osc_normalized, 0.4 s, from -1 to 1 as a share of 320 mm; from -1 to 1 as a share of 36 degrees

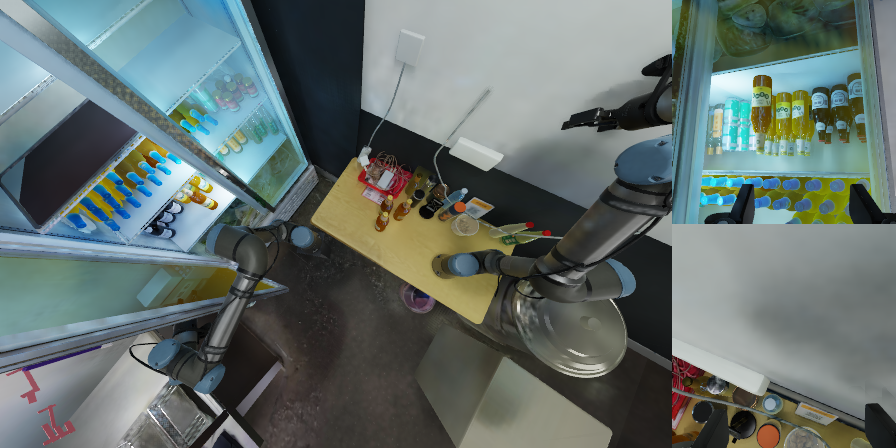R 383 -472 705, 46 2 -89, 3 -100 -1, 88. L -378 818 400, 67 62 -40, -68 73 0, 64. Camera -145 106 1226, 23 14 -96, 19 -98 -9

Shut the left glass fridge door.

[0.000, 0.000, 0.000, 0.000, 0.000, 0.000, -1.00, 0.069, -0.014, -0.001, 0.000, 0.000, 0.000, -0.45]
